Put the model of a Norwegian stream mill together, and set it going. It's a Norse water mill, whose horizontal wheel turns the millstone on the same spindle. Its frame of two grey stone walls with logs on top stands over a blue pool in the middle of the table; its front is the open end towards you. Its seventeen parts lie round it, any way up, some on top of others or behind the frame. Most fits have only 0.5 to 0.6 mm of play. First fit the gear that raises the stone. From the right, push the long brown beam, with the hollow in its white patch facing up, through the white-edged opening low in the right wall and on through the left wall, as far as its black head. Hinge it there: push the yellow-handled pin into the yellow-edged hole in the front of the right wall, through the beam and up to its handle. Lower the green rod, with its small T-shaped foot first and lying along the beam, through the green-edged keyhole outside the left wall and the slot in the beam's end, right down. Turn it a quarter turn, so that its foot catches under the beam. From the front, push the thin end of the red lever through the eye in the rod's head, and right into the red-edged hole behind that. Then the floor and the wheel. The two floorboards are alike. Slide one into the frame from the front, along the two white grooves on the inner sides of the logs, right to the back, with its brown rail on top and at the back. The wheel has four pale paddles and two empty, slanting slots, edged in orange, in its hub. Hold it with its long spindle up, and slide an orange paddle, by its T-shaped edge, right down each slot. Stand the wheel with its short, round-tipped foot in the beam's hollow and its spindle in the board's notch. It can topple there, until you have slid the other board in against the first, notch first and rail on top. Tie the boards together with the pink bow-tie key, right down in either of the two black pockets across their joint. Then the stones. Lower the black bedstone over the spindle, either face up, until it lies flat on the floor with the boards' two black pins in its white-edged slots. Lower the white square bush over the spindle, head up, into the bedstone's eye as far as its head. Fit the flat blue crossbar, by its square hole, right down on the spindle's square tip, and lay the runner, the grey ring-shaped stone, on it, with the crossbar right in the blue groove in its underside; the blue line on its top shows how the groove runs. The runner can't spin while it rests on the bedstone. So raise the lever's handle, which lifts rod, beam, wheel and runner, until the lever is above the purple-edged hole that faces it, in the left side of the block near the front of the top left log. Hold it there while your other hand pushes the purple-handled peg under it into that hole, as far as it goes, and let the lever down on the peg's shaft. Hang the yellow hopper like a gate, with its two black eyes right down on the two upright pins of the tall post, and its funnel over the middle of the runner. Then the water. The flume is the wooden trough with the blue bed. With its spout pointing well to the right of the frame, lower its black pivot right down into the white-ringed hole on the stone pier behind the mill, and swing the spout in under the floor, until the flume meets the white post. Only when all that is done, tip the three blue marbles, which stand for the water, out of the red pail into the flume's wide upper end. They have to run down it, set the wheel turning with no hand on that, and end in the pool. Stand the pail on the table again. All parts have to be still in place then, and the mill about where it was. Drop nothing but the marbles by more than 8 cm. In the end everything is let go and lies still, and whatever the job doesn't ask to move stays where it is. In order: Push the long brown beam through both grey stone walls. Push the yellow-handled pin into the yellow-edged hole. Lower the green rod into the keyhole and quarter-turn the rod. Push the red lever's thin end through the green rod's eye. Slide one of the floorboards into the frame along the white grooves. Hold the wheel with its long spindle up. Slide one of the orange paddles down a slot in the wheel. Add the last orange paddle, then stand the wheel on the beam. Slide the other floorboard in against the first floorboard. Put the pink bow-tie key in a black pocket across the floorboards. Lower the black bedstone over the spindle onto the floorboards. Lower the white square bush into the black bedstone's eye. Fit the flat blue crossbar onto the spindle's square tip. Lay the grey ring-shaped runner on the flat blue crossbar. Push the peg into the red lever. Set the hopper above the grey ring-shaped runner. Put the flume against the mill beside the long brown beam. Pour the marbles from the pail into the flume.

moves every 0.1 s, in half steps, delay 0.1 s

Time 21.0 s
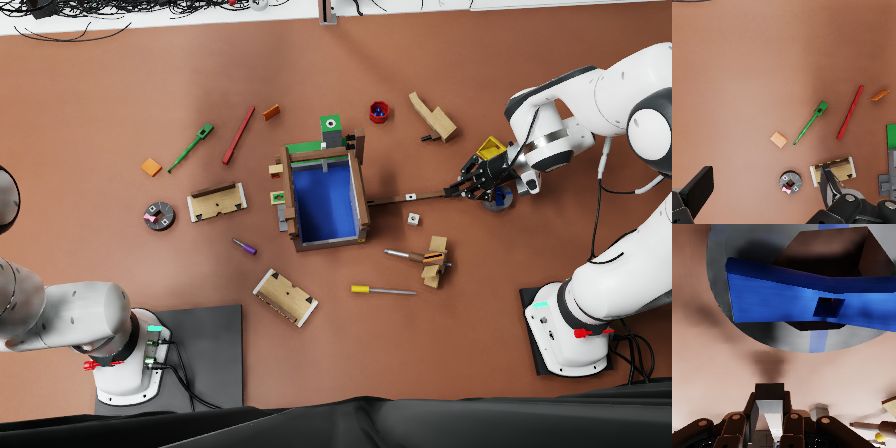C569 R575785380431571490514500401024e624631338 L364671426501600506600499504089e371625304

R500488497
R502492497
R503496495
R505498493
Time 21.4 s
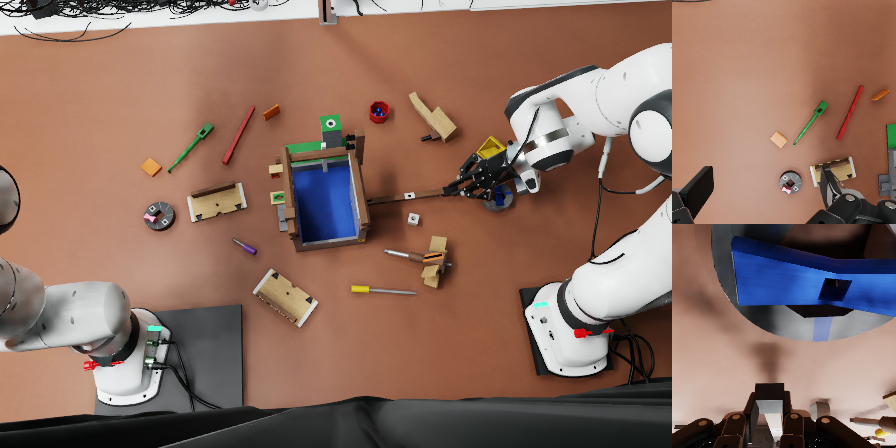C569 R574784380430571490515501401024e624631337 L364671426501600506600499504089e371625304

R503500495
hold
hold
hold
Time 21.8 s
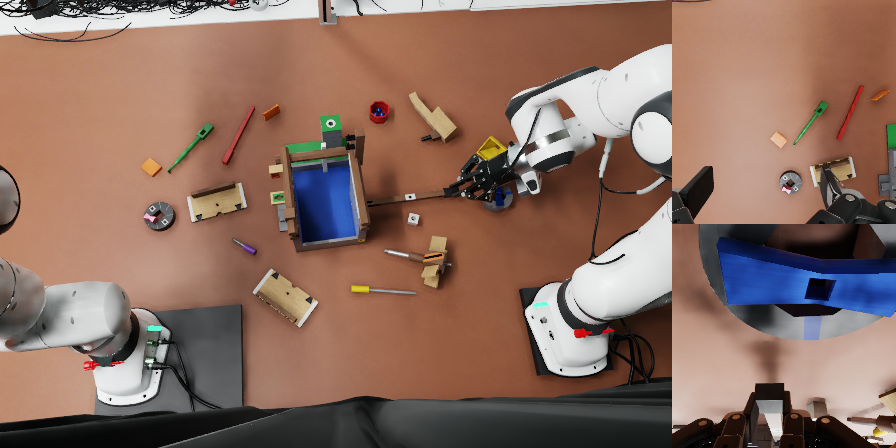C569 R574784379430571490515500401024e624630336 L364671426501600506600499504089e371625304

hold
R498500503
R494500501
R492500501499500502490
R487500501
R487500501
R489502502
R492502501
